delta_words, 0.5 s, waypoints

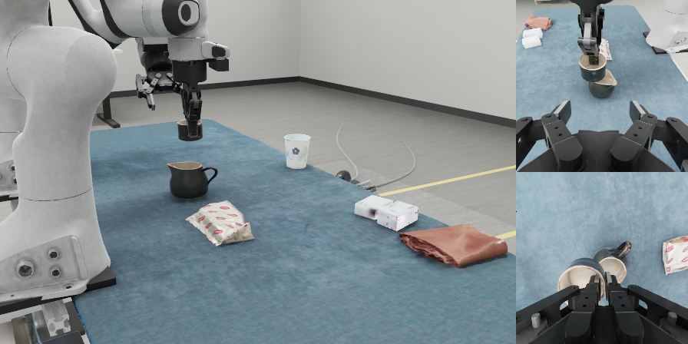R -150 274 1186, 1 100 1, 30 0 -95, 6. L -219 243 1314, 29 63 -72, -93 -1 -38, 77. Camera 427, 0 30 95, 100 0 0

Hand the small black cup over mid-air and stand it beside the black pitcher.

R left 47 down 1 away 54 tipnear 1 ccw 2 close 6 L left 7 down 8 away 4 tipnear 7 cw 2 tipright 3 open 1
